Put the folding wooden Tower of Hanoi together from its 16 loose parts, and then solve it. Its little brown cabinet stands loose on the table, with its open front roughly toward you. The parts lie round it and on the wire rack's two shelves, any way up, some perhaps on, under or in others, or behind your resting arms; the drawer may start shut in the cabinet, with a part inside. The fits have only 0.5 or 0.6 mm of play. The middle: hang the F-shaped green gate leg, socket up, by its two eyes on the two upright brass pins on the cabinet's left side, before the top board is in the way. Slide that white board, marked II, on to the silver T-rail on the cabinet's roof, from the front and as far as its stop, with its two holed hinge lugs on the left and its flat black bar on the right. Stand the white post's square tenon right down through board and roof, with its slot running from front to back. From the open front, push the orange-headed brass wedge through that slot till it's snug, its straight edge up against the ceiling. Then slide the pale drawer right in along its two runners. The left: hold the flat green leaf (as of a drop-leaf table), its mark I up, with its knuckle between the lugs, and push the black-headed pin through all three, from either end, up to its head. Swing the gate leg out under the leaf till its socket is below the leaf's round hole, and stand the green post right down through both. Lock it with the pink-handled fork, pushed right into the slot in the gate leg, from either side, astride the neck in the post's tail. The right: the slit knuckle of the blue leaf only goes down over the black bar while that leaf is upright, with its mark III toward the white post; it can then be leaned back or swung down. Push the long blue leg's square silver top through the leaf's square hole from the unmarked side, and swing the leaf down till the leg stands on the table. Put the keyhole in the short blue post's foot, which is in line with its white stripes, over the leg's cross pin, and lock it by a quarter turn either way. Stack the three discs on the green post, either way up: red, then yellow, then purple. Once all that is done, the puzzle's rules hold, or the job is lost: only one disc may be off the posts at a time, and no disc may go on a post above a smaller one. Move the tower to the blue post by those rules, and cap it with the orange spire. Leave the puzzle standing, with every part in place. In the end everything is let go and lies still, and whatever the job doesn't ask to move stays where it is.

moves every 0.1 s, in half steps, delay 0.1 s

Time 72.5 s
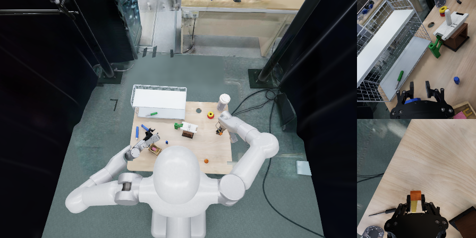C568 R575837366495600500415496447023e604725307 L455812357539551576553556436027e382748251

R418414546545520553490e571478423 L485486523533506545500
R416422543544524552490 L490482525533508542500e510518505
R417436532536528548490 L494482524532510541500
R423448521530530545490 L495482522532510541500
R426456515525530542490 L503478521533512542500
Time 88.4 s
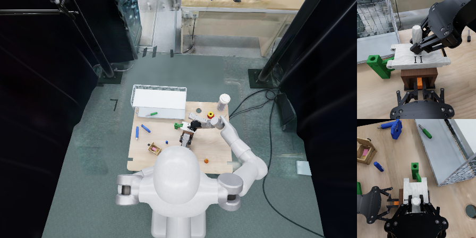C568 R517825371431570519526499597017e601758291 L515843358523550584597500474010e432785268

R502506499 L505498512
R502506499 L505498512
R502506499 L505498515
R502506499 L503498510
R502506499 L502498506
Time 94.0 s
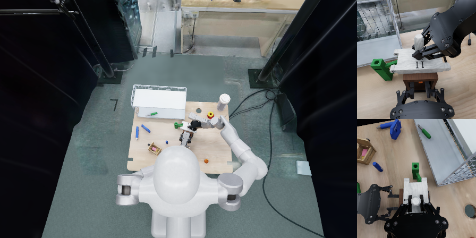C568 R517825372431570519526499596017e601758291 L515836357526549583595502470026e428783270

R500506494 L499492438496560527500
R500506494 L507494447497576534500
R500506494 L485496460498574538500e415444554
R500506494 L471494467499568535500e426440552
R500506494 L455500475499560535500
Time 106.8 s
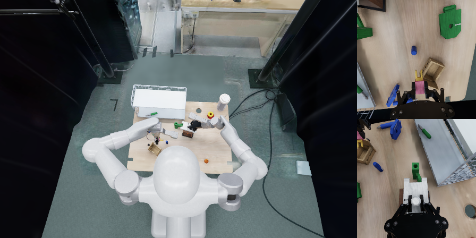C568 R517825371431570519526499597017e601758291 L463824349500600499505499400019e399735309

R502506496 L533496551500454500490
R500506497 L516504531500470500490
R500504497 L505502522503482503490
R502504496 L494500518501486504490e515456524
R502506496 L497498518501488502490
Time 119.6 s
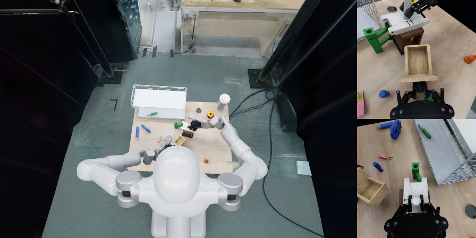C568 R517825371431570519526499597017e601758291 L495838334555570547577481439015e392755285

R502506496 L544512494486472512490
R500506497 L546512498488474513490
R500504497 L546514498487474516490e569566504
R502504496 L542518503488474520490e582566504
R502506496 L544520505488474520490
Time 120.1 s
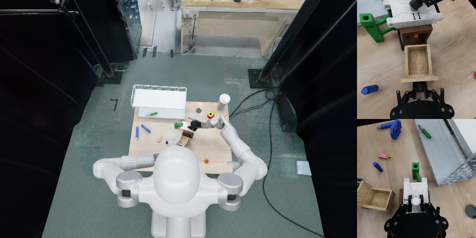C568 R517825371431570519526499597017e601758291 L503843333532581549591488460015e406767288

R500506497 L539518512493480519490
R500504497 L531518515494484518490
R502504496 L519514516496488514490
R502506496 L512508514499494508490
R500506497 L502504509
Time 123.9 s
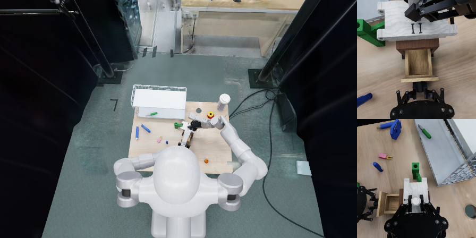C568 R517825371431570519526499597017e601758291 L510847344514586549596501472015e426776290

R502504496 L506498519
R502504496 L503498513e506504495
R500506497 L503500513e508506494
R500506497 L506500516
R502504496 L506500519
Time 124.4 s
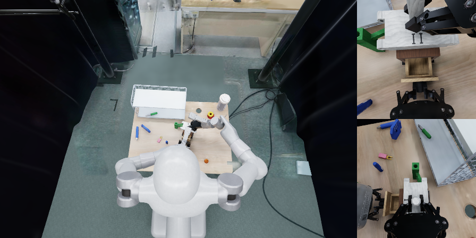C568 R517825371431570519526499597017e601758291 L511847348514586549596501472015e428776291

R502504496 L506498519
R502504496 L506498519
R502506496 L503500513
R500506497 L503500513
R500504497 L504500517
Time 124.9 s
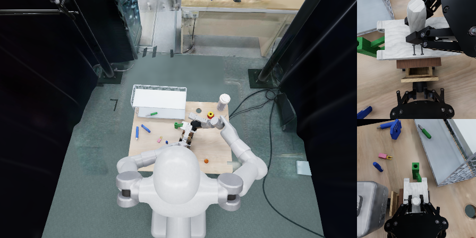C568 R517825371431570519526499597017e601758291 L512847352514586549596501472015e430776293

R500504497 L506498519
R500504497 L506498519e512504498
R500504497 L507498520e512504498
R500504497 L503500513
R502504496 L501500504
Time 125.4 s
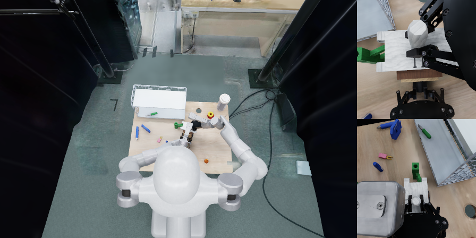C568 R517825371431570519526499597017e601759291 L514847356513586549596501472015e432776294

R502504496
R500506497
R500506497
R502504496
R502504496
R500504497
R500504497
R500504497
R500504497 L500498503
R502504496499500498518 L500498503500500500517
R502504496499500498518 L500498503502500499517
R500504497500500500515 L498500501502500499515
R500496506 L499502498
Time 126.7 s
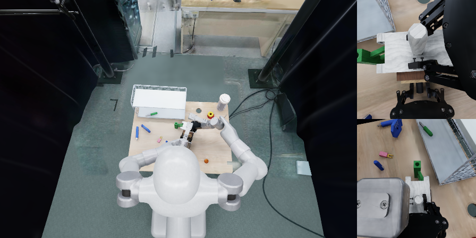C568 R517827370432571518526500597033e601759290 L514847356514586549596500472030e432776294

R500494506
R500494506
R501494507
R505488506 L498494494
R510484505 L498488491
R524470501 L494474484
R536458499 L491460477
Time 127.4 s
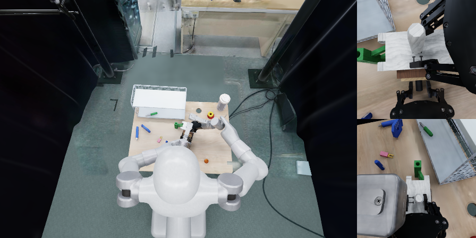C568 R519825369432571518526500597033e604757289 L513844354514586550596500472031e430776292

R544458484 L484456466504502499500
R544462468 L478460458510504497500
R516488426501492492500 L459466477523514491500e419494454
R487508395501482486500 L446468496535524486500e390474454
R456524380498478486538 L429474506532526488500
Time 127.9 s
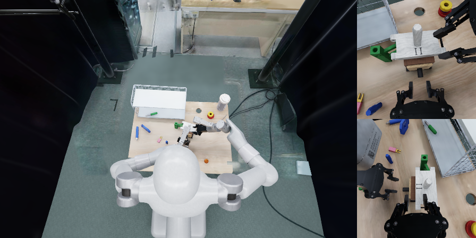C568 R524820355434574514520499598033e611754282 L507833350526574562593499463031e416773286

R450532385498480486538e499518472 L430474510529528491500
R441540390500478487526e487530479 L425470517525528492500
R434546391498480488507 L421472515520528493500
R433554400500480487500 L414468516518524493500e421426462
R432558408500478487500 L413468511513522494500e432428458
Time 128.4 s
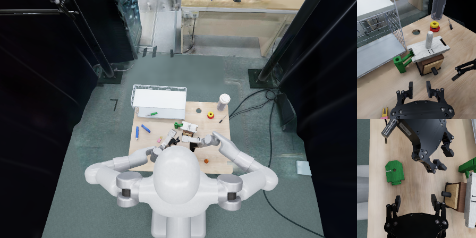C568 R511832327445583502502498600070e609758278 L490825352549557566580501440031e391757279

R439556431499482490500 L409462507512520492500
R449550452499486493500 L407458505511520491500
R466536479500492497500 L415458502508514494500
R476524494502496499500e477522501 L426456503507508496500
R490510503e487514498 L455464499
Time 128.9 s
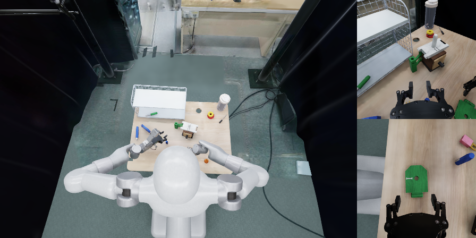C568 R501845315451587496490499600070e601765280 L469814352564547561569500428031e379739270

R493500501 L473472499
R498496507 L492484499
R499496508 L496492501
R498496507
R500496506
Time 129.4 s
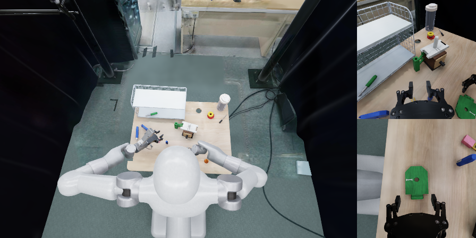C568 R500845315451587496491499600070e600767280 L467811352564547561569501428031e377735268

R500496506
R498498507
R498498504
R498496504
R498496504
R500496506
R500498506
R500498506
R500498506
R500498506
R500496506
R498498504
R500498503
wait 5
R493510501
R484520500500502500500
R479532497499504498500
R476538494
R478534493
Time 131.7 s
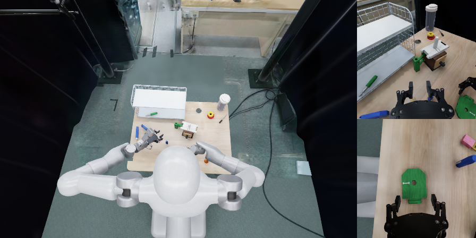C568 R497851316451587497493499600070e597769280 L467811352564547561569501428031e377735268

R481528493
R488520495
R492514494
R496506495500500500460
R499504496500500500460
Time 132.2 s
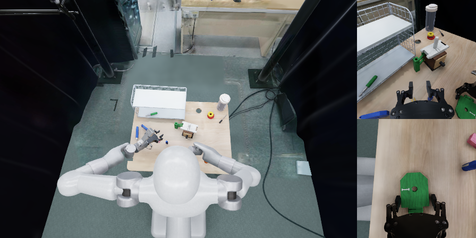C568 R494854316451587497493499600062e594771280 L467811352564547561569501428031e377735268

R499502496500500500460
R499502496500500500460
R499502496499500498460
R500502497
hold
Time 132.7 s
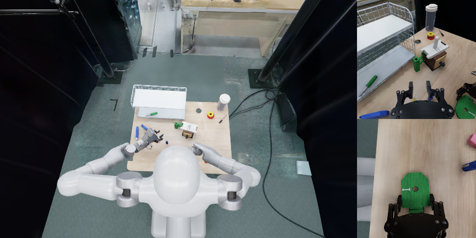C568 R494854315451587497493499600062e594771280 L467811352564547561569501428031e377735268

hold
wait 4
R500494497
R500488497
R500468500
R500450503
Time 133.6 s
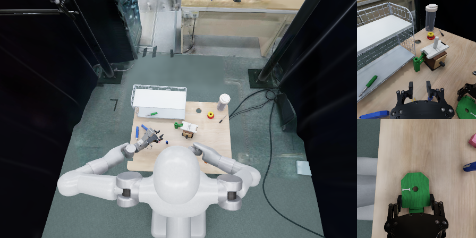C568 R494850314452588497493500600062e594770282 L467811352564547561569501428031e377735268

R501434526501502502490
R504428544501504502490
R508426583503510503490
R510428607503516503490
R511436627503518500490
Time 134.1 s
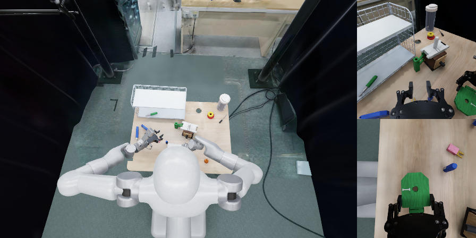C568 R496836327451587499500501600062e595767287 L467811352564547561569501428031e377735268

R507442628503518500490
R505448632504518502490e465494543
R505452632503518503490e460494542
R502462629503520503490
R501468631503522503490
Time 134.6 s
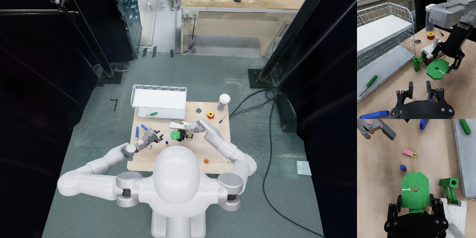C568 R499825359452587508516500599062e588764297 L467811352564547561569501428031e377735268

R499484606501518502490
R496496585501514502490
R495508549501508502490
R496512527
R497508508
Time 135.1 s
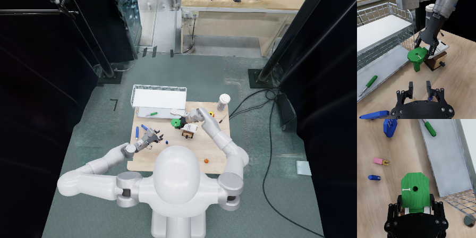C568 R499826376452587513526500597062e580762304 L467811352564547561569501428031e377735268

R498502504
R497498503
R498498501
R498496501
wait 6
R498500501487504503490
R497502500475506508490
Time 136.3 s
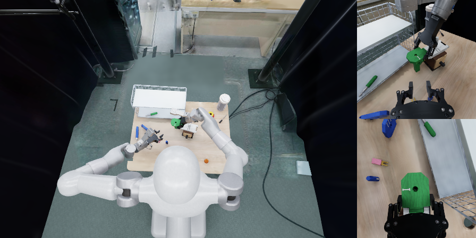C568 R498826376451587510527504596062e578762305 L467811352564547561569501428031e377735268

R495502504484504506490
R497504505
R496506501
R498504501
R498502504
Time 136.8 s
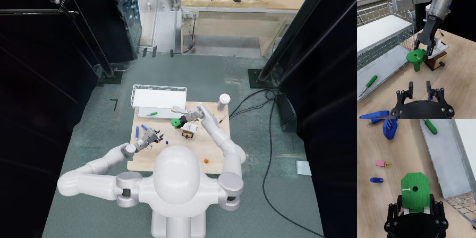C568 R498827377449586505529511595062e576761307 L467811352564547561569501428031e377735268

R500504503509500498490
R500508500519500494490
R502512493515498495490
R503514492509500498490
R503512495506500498490
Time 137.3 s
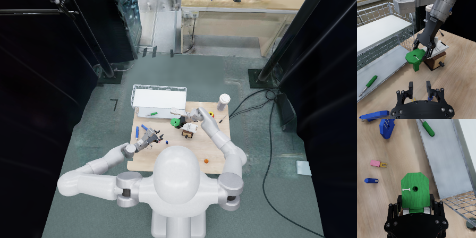C568 R498828378451586514528500596062e577763305 L467811352564547561569501428031e377735268

R503510495
R505508496
R503510497
R502512496
R500510497
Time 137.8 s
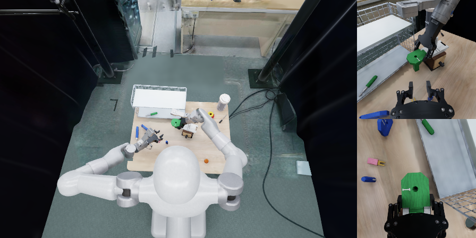C568 R499830377452586516528499596062e578764303 L467811352564547561569501428031e377735268

R500506497
R500504497
R500504497
R499504496
R500504497
R500504497
R500504497
R500504497
R500504497
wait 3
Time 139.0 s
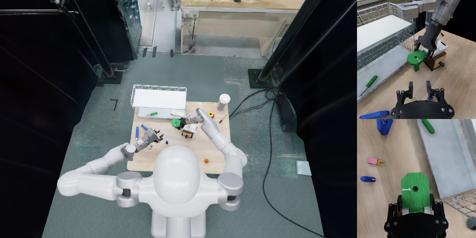C568 R499830377452586515528499596062e578764303 L467811352564547561569501428031e377735268

hold
hold
R499500498500500500514
R499500498500500500510
R500500500500500500509
R500496503
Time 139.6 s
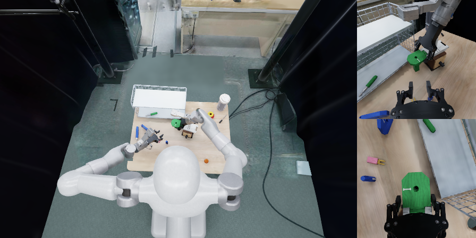C568 R499831377452587515528499596070e578764303 L467811352564547561569501428031e377735268

R498496504
R498496504
R498496504
R501488502
R506482500
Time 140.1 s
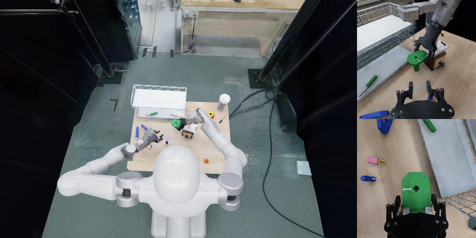C568 R499831376452587515528499596071e580763303 L467811352564547561569501428031e377735268

R516466500
R524452498
R530436498504496499500
R531426500509492495500
R538412504527468482500
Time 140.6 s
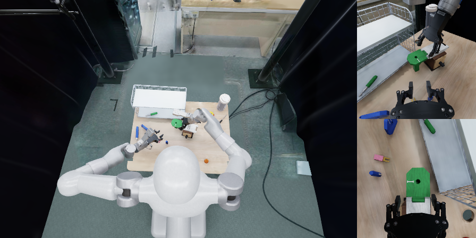C568 R504820374453587515525497597071e586759303 L467811352564547561569501428031e377735268

R539404506542444469500
R544410512548438464460
R547420515550438466460
R556438513545436464463
R561448513544438462482
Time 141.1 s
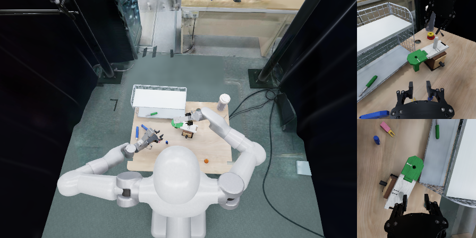C568 R515802375468591528465462586029e598744306 L467811352564547561569501428031e377735268

R571460516539440459492
R580472513535442455500
R601494519527454448500
R616514519519464442500
R618538521507488449500e505470503
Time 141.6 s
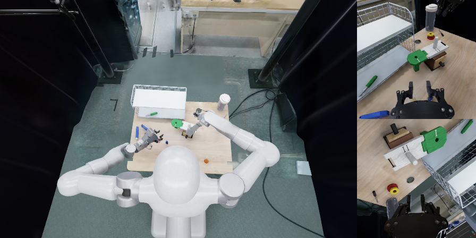C568 R541801379496591542415475546022e606733304 L467811352564547561569501428031e377735268

R612554520501510457500e493484514
R604566524497524466500
R592576519492528475500
R584590515493528482500
R581596515495524488500
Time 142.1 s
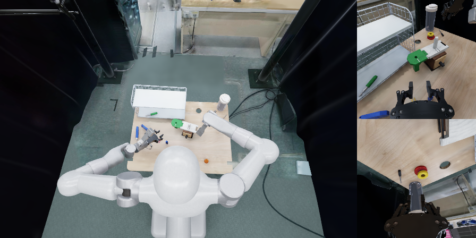C568 R567820384527589536423498564022e603734306 L467811352564547561569501428031e377735268

R571602513496512495500
R569602513
R555590509
R541576507
R519550507
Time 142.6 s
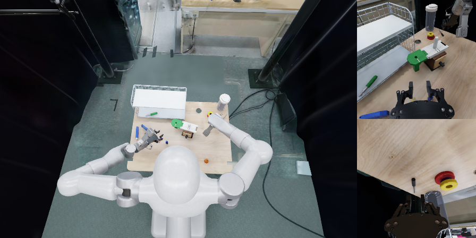C568 R580841387530589534425499567022e600741306 L467811352564547561569501428031e377735268

R511530504
R501512504
R498502504
R495498504
R497498503
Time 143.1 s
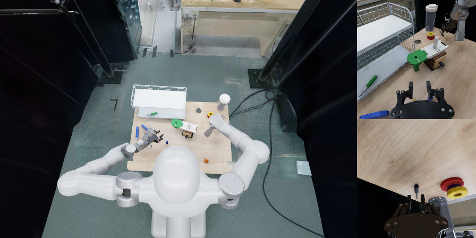C568 R582845388530589533425500567022e597744307 L467811352564547561569501428031e377735268

R497498503
R497498503
R497498503
R497498503
R497498503
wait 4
R504508505
R508520509
R512534511
R512540511
R511536507
R510530505
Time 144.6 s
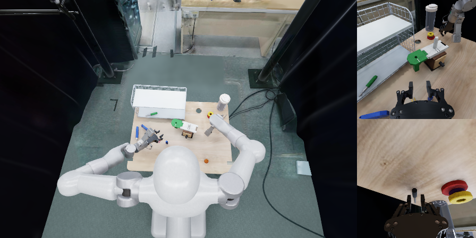C568 R584851391529589534425499566022e593746308 L467811352564547561569501428031e377735268

R507522502
R504516499
R503508497500502500479
R503504497500502500479
R503502497500500500489
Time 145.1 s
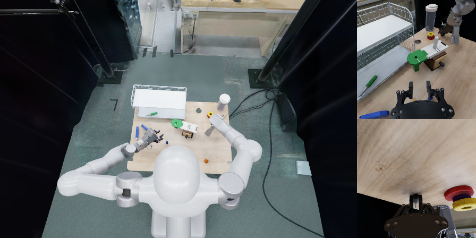C568 R585854392529589534426499567011e591748309 L467811352564547561569501428031e377735268

R502502499498500501490
R503502497498500501490
R503502497500502500490
R502502496
R502502496
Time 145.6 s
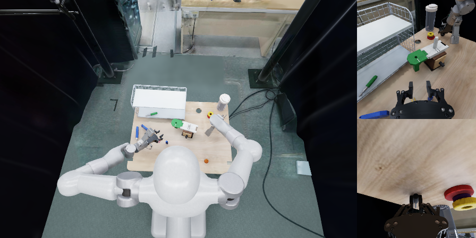C568 R585854392529589534426499567011e591748309 L467811352564547561569501428031e377735268

R502502496
R503502497
R503502497
R503502497
R503502497
R503502497
R502502496
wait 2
R502496499 L500504497500506500540
R502488499 L502506496502512499540
R500468500 L519518513504524502528
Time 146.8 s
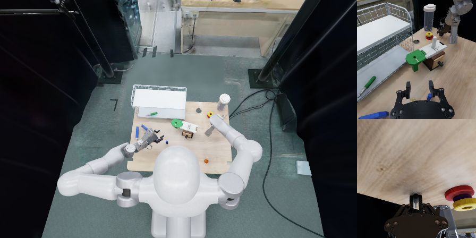C568 R585854391529590533426499567011e592747308 L467811352567546559566501425062e378737270

R501448504 L539528524505536503509
R497442484 L553530541505542506500
R492446462 L556528550506542510500
R479452447503496503490 L558524553505544515500
R469450448505494506490 L557526551501544517500
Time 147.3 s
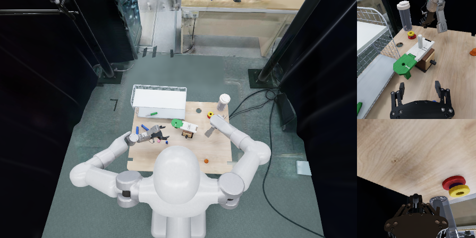C568 R582842384528590534425499567011e601742304 L479820359580551531533507406070e387746284

R455452444508492512490 L551522557501544523500
R445454442511492517490 L544520557499544527500e582520596
R430456436514490520490 L532510559499540530500e586504595
R416460429515486521490 L525502560499536533500
R402464428515484524490e531508447 L510496558497532537500
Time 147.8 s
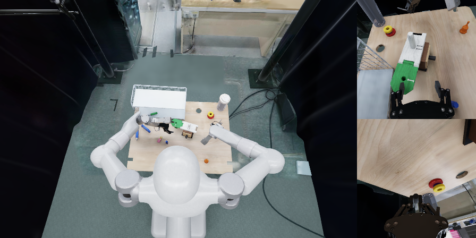C568 R565831369512588546421480559011e612738294 L488825371571571500492508401070e405749306

R397470428516486525490e524516451 L504488554497528537500
R391480427515486527490 L498486544498520531500
R388484427514484525490 L497486534498516528500
R385488435515484524490 L500500518497510518500
R380494437514484525490 L509508511499504508500
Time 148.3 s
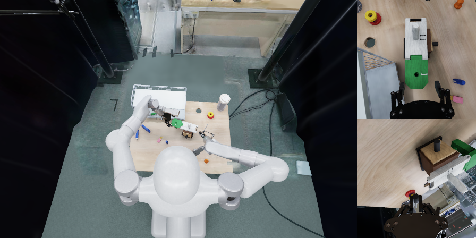C568 R537824354486579559422454543011e615743286 L488823380549586487474500404070e423742320

R374500442514484525490e474558494 L504510502
R372506449514486525490e464570494 L503504500
R372518454511486525490
R372524464512486524490 Le500486506
R396532486510488518490 Le500484506
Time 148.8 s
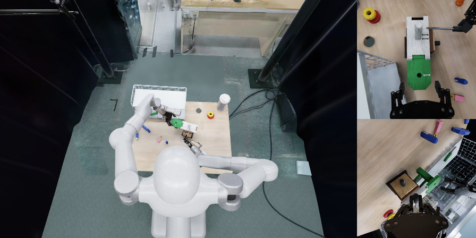C568 R506825344463565566430433525011e607755286 L489824380549586486474499404070e426741322

R418538499506490513490 L496502501
R456528514502496506490e466534497
R479520515e480522496
R493510511
R497504503
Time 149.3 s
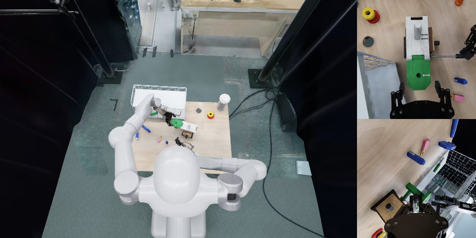C568 R496831345457561566433429521011e599764286 L488824381548587486473499404070e427740323

hold
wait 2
L509512498502502499500
L517526499502506499500
L520534493
L519534492
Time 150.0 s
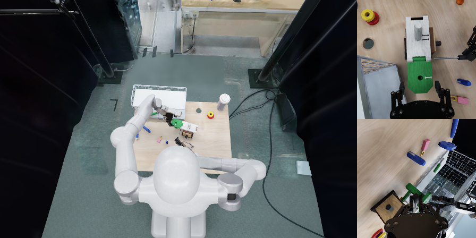C568 R496831345456561566433429521011e599764286 L491829380548587486471501404070e430741323

L513526494
L509518495
L503510497500500500460
L500506497500500500460
L500504500500500500460
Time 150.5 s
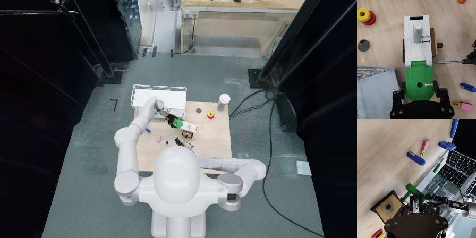C568 R496831345456561566433429521011e599764286 L493831380548587486471500404062e433743323

L500502500500500500460
L499502498500500500460
L500502497
hold
hold
